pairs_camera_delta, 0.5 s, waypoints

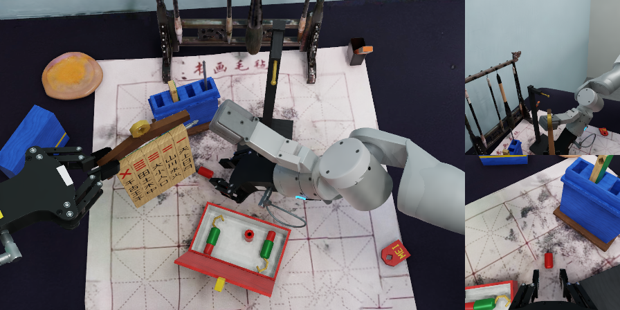R -16 28 831, -64 1 77, 44 -82 37, 27. L -130 8 546, 81 -41 43, 56 76 -33, 8. Camera 808, 0 -41 -91

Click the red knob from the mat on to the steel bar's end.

R: position x=-24 y=-1 z=+29 grip=+1 | L: position x=+0 y=+0 z=+0 rotation rx=-0.1 ry=+0.0 rz=+0.1 grip=-8
